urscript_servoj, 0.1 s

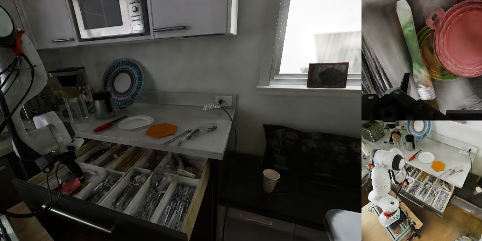R joints 19 19 6 -150 -57 169 87, 346 208 -106, 10 -8 -99, 13 99 -6, 89. Camera 75 -598 448, 75 53 -38, 56 -83 -6
servoj([0.3320, 0.3395, 0.1043, -2.6153, -0.9887, 2.9459, 1.5184])
rq_move(0)

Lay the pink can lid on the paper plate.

servoj([0.3846, 0.3771, 0.0660, -2.5740, -1.0231, 2.9823, 1.5656])
